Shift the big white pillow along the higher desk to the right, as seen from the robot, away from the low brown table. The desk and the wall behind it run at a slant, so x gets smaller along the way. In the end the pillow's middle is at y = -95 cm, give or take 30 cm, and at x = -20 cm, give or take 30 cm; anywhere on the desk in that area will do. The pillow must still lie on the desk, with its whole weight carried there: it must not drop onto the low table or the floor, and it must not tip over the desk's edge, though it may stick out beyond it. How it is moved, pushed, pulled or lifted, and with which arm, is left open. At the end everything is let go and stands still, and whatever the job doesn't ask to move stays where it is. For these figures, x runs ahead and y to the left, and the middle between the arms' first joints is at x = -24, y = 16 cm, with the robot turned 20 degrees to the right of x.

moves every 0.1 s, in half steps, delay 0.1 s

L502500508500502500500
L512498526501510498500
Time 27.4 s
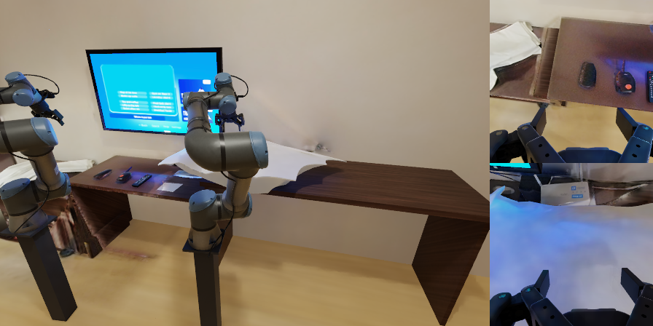C523 R482592577508588547599497489088 L229592606506587548599499488087

L526498555503522497500
L543498583505536494500
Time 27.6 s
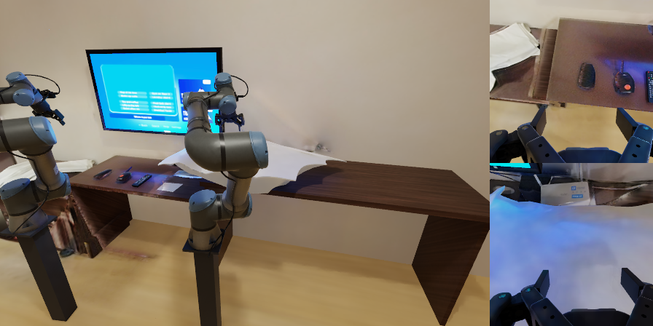C523 R482592577508588547599497489088 L230592609509587549599499485087

L563504611507546494500
L586512631508554491500
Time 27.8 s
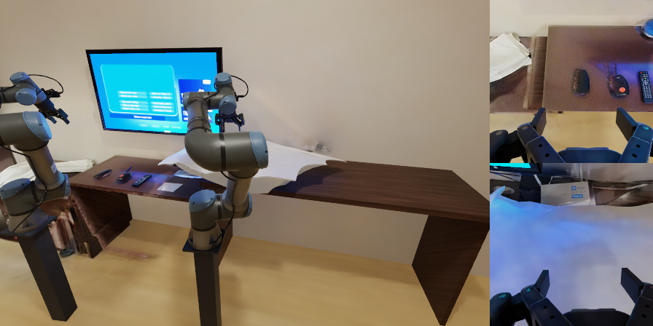C523 R482592577508588547599497489088 L234592617516586548596497473087

L617526645510560491500
L646542652509566489500
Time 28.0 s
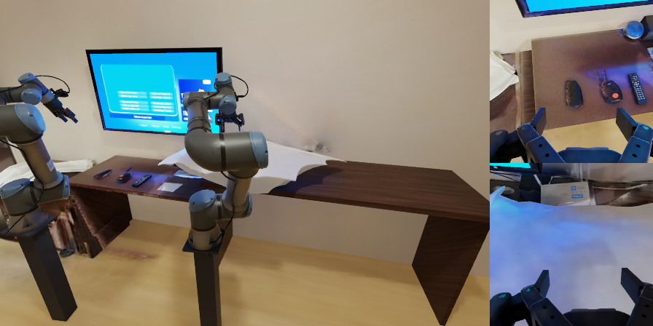C523 R482592577508588547599497489088 L243594629527584547590496456087

L679560652511570487500
L711580641510574485500
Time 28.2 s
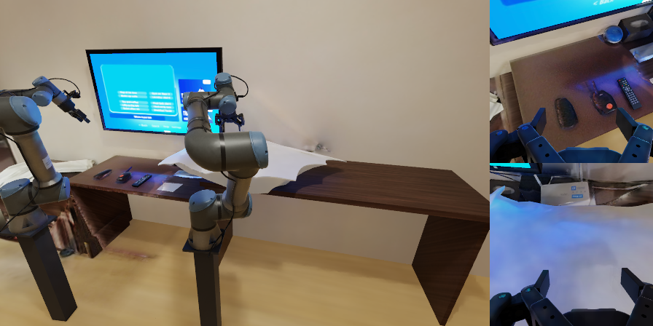C523 R482592577508588547599497489088 L257598643539582542578494438087

L741602622512574484500
L765620594511574482500
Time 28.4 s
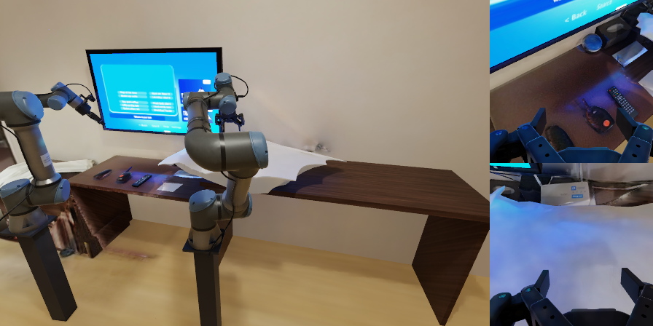C523 R482592577508588547599497489088 L276606656553578534561493421087

L776636562511572482500
L679590528507546488500
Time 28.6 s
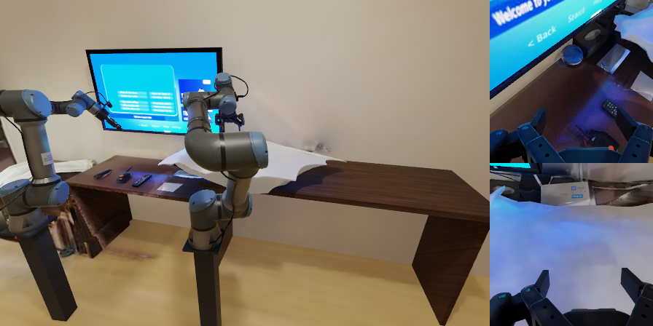C523 R482592577508588547599497489088 L301617664564573524541494409087

L678598505507542488500
L698612487506546486500
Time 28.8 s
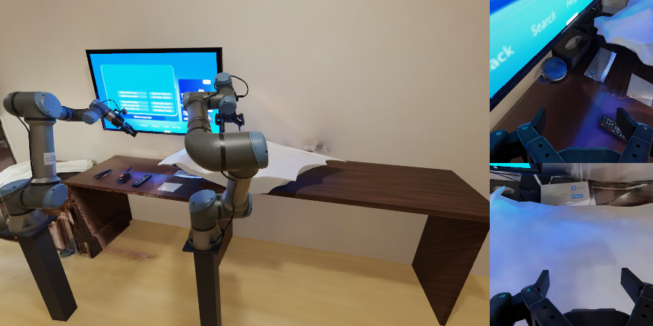C523 R482592577508588547599497489088 L318626667570570515526495404087

L675600485505540488500
L658596469503536489500
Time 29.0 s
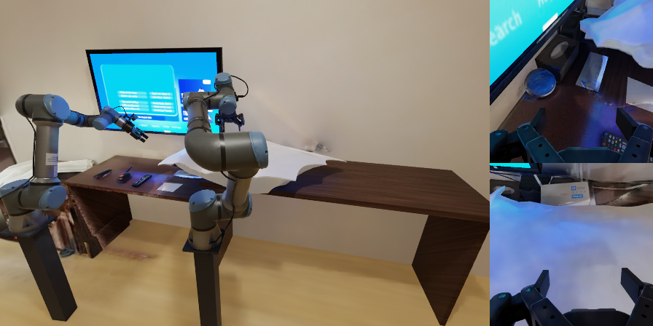C523 R482592577508588547599497489088 L338637665574567505511496401087

L663604451504536486500
L704636427506546484500
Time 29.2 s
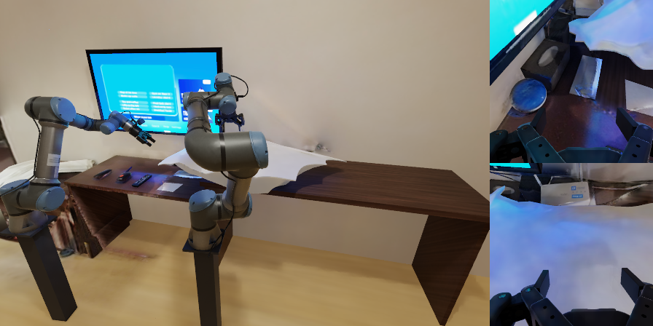C523 R482592577508588547599497489088 L350644663577564499501496400087

L660612427504536486500
L615586438502528491500
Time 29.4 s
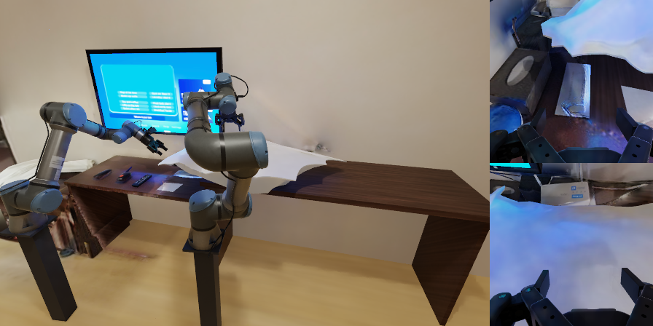C523 R482592577508588547599497489088 L368657656579560489487499401087

L569552459500516494500
L530524481501508498500
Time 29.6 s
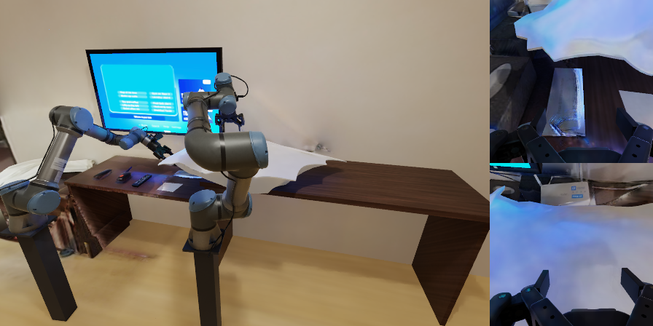C523 R482592577508588547599497489088 L379665650579558481478499403087

L509506495
hold
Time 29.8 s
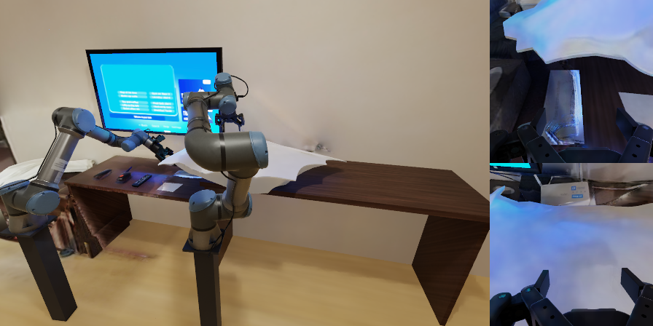C523 R482592577508588547599497489088 L380666649580558481477500403087

hold
hold
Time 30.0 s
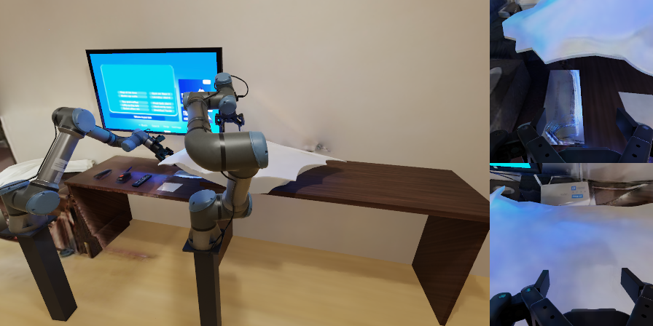C523 R482592577508588547599497489088 L380666649579558481477500403087

hold
L510500491
L518500482
L522500477
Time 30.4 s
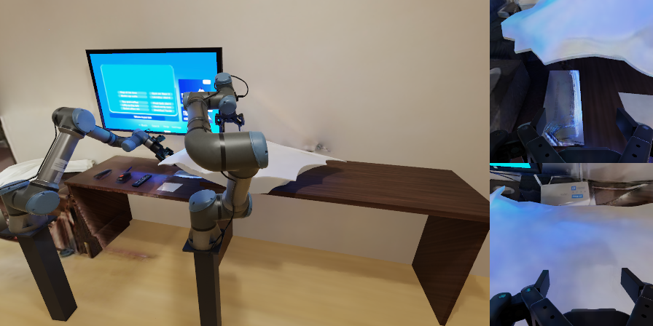C523 R482592577508588547599497489088 L381666648579558481477500403087

L522500477
L522500477
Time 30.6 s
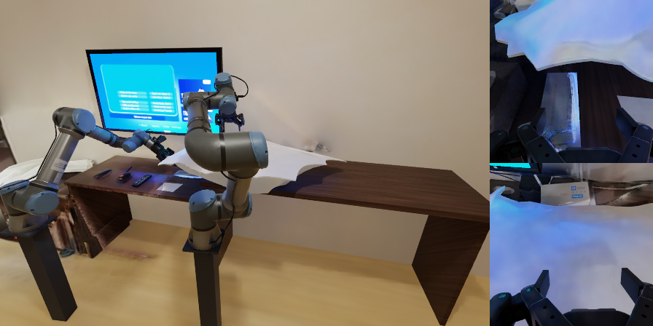C523 R482592577508588547599497489088 L383666646579558481477500403087

L524498474
L522500475499500498500
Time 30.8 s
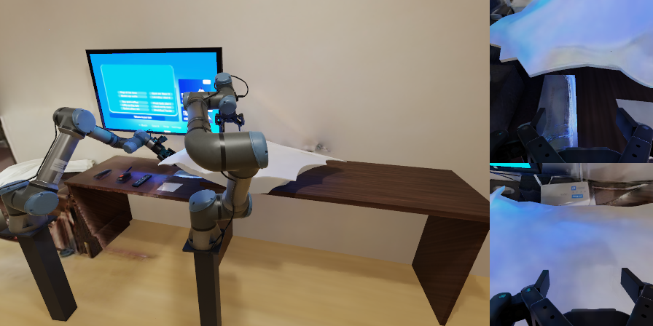C523 R482592577508588547599497489088 L385666644579558481477500403087

L522498475
L516496483
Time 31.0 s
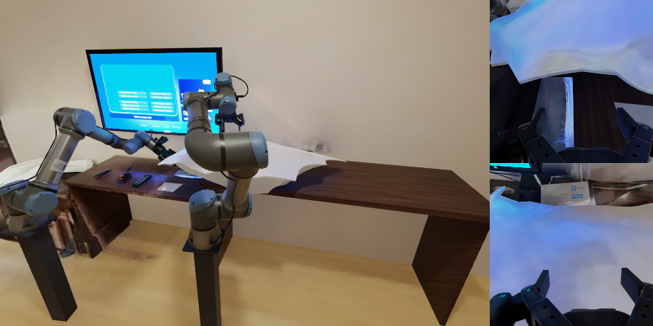C523 R482592577508588547599497489088 L387666642580557481477500403087

L515498481498498501500
L515498479
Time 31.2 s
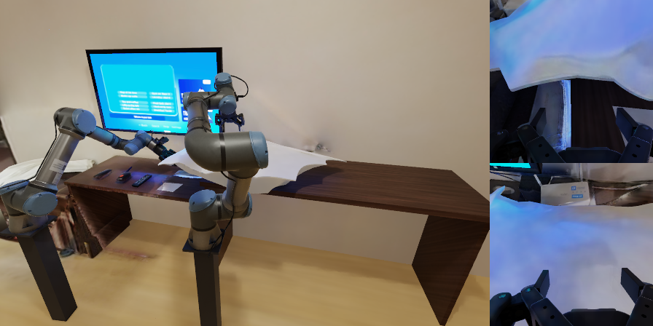C523 R482592577508588547599497489088 L389666640580557481477500403087

L519498472
L517494472502498499500
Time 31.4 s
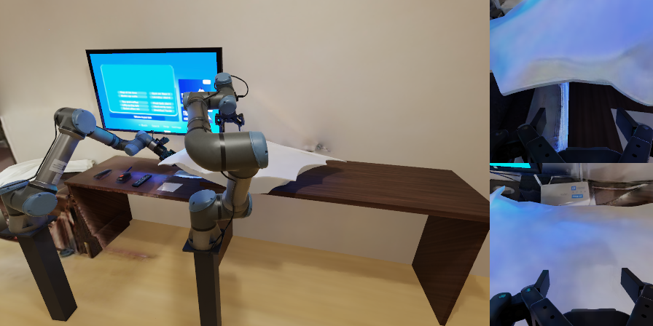C523 R482592577508588547599497489088 L390666638580557481478499403087

L517494472
L517494472
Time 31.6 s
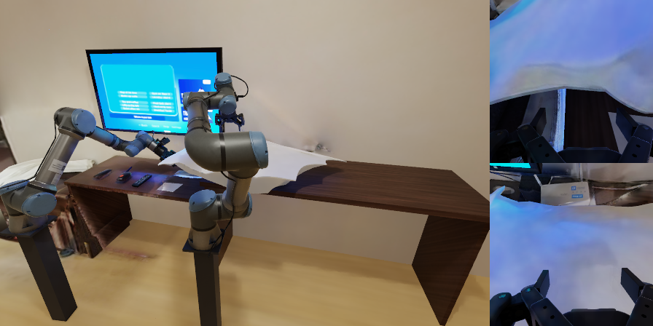C523 R482592577508588547599497489088 L392666636580557482478500402087

L519494472500498500500
L519494472
